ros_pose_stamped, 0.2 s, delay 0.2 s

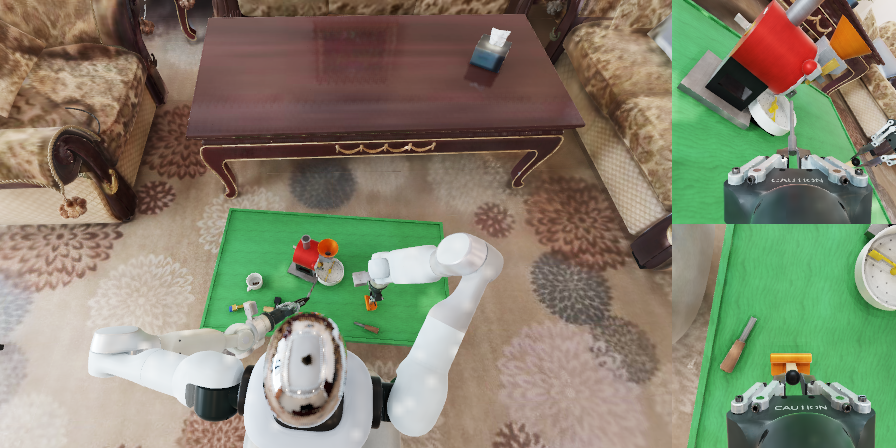R 398 -167 296, 1 1 -100, 98 22 1, 19. L 368 80 311, 64 -65 -40, -23 -67 71, 10. Camera -85 -34 1651, 51 2 -86, 8 -100 2
right_pose: {position: {x: 0.3977, y: -0.1674, z: 0.2957}, orientation: {x: -0.626, y: -0.780, z: -0.005, w: 0.001}}
right_gripper: {position: 0.0189}
left_pose: {position: {x: 0.3681, y: 0.0802, z: 0.3112}, orientation: {x: 0.836, y: 0.041, z: 0.365, w: 0.407}}
left_gripper: {position: 0.0105}

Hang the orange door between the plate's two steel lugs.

right_pose: {position: {x: 0.4114, y: -0.1524, z: 0.3253}, orientation: {x: -0.649, y: -0.750, z: -0.104, w: 0.074}}
right_gripper: {position: 0.0000}
left_pose: {position: {x: 0.3681, y: 0.0802, z: 0.3113}, orientation: {x: 0.837, y: 0.041, z: 0.365, w: 0.406}}
left_gripper: {position: 0.0000}
